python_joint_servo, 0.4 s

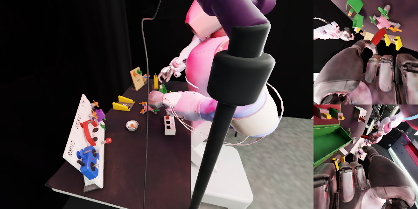R joints 116 -84 -57 125 -51 -18 7, 321 -145 166, -2 87 -49, -94 16 32, 30, tips -52 -69 199, -48 -107 199, -28 -75 101, -8 -76 93, 11 -84 84. L joints 37 -76 22 126 -87 -26 -10, 347 112 161, 14 -75 -65, 99 15 4, 15, tips -44 83 192, -44 106 191, -28 79 96, -7 80 91, 13 87 82. Camera 236 816 597, 12 -82 -55, -99 -15 0
right.servo_j([2.016, -1.466, -0.995, 2.180, -0.897, -0.309, 0.119])
right.gripper.move(0.030)
right.move_thumb(-0.052, -0.069, 0.199)
right.move_index(-0.048, -0.107, 0.199)
right.move_middle(-0.028, -0.075, 0.101)
right.move_ring(-0.008, -0.076, 0.093)
right.move_little(0.011, -0.084, 0.084)
left.servo_j([0.642, -1.334, 0.384, 2.196, -1.511, -0.452, -0.183])
left.gripper.move(0.015)
left.move_thumb(-0.044, 0.083, 0.192)
left.move_index(-0.044, 0.106, 0.191)
left.move_middle(-0.028, 0.079, 0.096)
left.move_ring(-0.007, 0.080, 0.091)
left.move_little(0.013, 0.087, 0.082)

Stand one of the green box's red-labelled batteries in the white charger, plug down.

right.servo_j([2.032, -1.538, -1.009, 2.217, -1.107, -0.280, 0.077])
right.gripper.move(0.032)
right.move_index(-0.048, -0.106, 0.199)
right.move_middle(-0.028, -0.074, 0.101)
left.servo_j([0.629, -1.407, 0.370, 2.224, -1.539, -0.428, -0.157])
left.gripper.move(0.006)
